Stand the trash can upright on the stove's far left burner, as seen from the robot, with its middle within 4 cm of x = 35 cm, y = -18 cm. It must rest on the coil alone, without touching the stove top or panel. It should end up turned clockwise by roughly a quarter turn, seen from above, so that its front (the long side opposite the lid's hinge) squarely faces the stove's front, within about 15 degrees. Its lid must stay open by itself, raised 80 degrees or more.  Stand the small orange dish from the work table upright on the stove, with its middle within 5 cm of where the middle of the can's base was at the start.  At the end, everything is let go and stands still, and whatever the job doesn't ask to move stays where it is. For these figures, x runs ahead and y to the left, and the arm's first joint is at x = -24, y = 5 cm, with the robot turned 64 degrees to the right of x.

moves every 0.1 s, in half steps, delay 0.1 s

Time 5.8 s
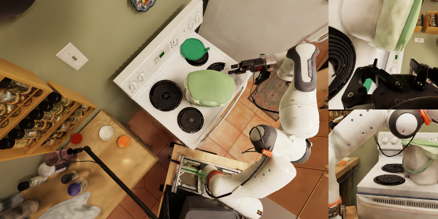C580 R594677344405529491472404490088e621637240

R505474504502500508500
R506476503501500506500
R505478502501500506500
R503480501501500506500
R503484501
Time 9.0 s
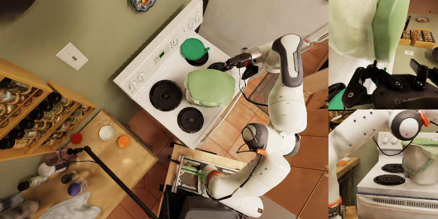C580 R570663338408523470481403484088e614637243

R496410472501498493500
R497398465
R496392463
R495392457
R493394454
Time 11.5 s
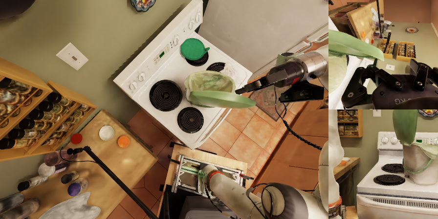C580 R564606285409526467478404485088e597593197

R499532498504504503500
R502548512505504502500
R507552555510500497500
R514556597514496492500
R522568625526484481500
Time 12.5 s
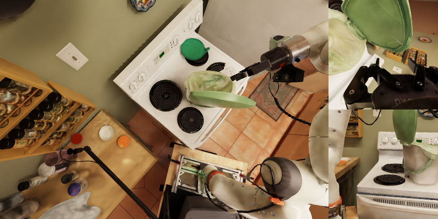C580 R569624306421549462469416455077e605604217

R533590587560462460490
R533590589560462460495
R534592595560462460490
R534596600559460461495
R533598607559460461490
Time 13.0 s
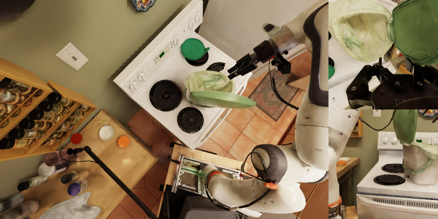C580 R574641321446579470468448421061e602611227

R534602613559460461494
R533594607554462461489
R532588596549464464495
R527568570537472471495
R525552550528478476500
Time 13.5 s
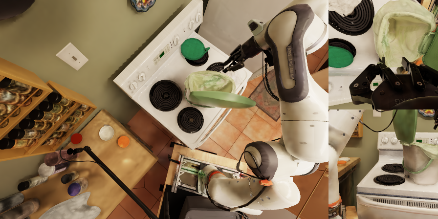C580 R578654337464592486477477406051e599613230

R522534527518484483500
R519520515513490486500
R517512507509492488500
R515508503508494489500
R514508501507494487500
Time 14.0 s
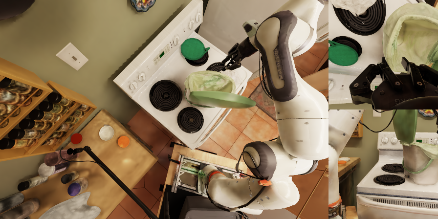C580 R579657340467594489480482404050e598613230

R513508502507494487500
R509508500504496491500
R504504498503498494500
R504504498
hold
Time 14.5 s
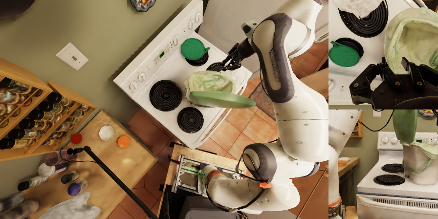C580 R580658340472596492482486403050e597611228

hold
hold
hold
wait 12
R488522500502502512500
R480546497504504523500
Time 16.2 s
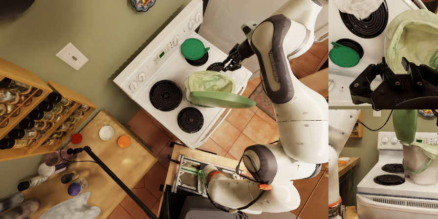C580 R580659340472596492481487403050e597610227

R469576489503506530500
R465596478504506532500
R462598468502504524500
R457592462501504515500
R456574460500502509500
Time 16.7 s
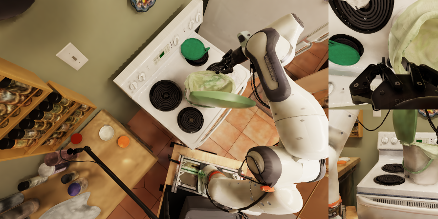C580 R574677342458590495480486403050e598609225

R457560462
R467542465
R474532469
R483516473501500502460
R488504477501500502460
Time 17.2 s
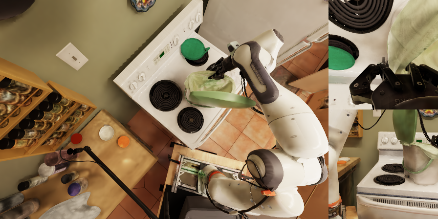C580 R570686340457590495480485403047e597608224

R491496480502500504460
R493494483502500504463
R493494483502500504473
R494496485502500504483
R496498489501500502493
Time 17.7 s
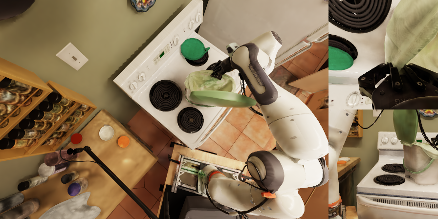C580 R569686339457590496480486403005e597606222

R499498489499500503495
R500498491498500501495
R499500494498500501495
R500500496
hold
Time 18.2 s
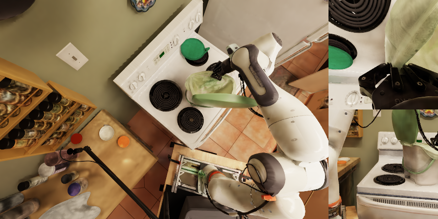C580 R569686338456590496480486403005e597605221

hold
hold
R496478497498512501495
R495456496498524501495
R482446485498540501495
R470438475499552498495
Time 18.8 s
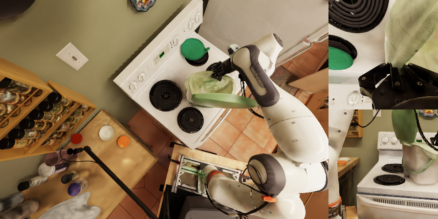C580 R568684337455589499474485405005e596603218

R461442462499558498495
R455450454498560496495
R453460451498560496495
R454470452498562496495
R455476454499562498495
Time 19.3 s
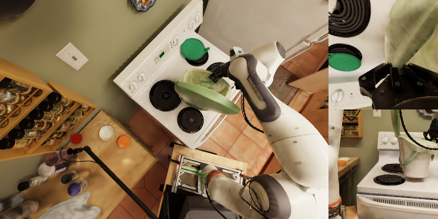C580 R562677331458590512444484419005e590596205

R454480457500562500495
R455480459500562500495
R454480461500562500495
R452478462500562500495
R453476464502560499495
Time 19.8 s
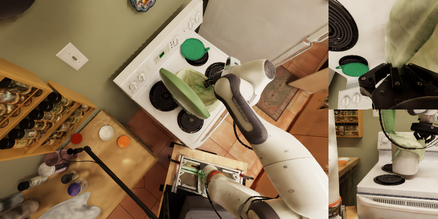C580 R555678323465590525418483445005e585592191

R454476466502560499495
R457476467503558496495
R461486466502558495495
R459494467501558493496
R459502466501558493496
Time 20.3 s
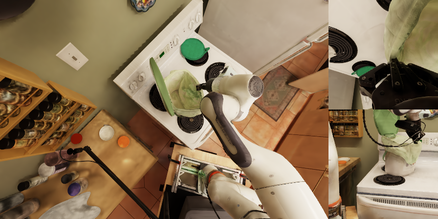C580 R548673316474590536404481479003e580590178

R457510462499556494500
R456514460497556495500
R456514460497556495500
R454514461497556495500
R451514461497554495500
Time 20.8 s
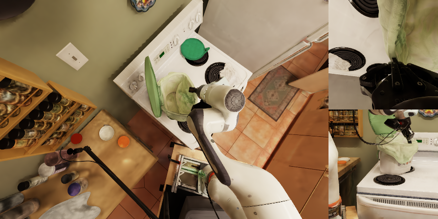C580 R541673310489590542403482515000e574591170

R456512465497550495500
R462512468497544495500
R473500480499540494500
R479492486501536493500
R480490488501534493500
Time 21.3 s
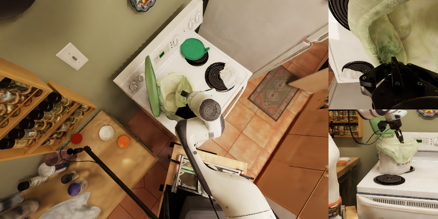C580 R535677302501591541411482542000e567593165

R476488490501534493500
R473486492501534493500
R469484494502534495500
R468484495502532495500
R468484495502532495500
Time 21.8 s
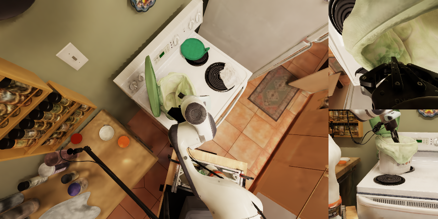C580 R532680297511592538423484562000e561595162

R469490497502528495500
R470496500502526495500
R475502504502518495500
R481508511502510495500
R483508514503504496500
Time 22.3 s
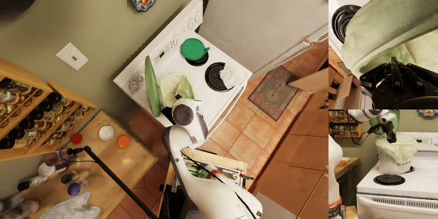C580 R530683295517592536432485571000e558597162

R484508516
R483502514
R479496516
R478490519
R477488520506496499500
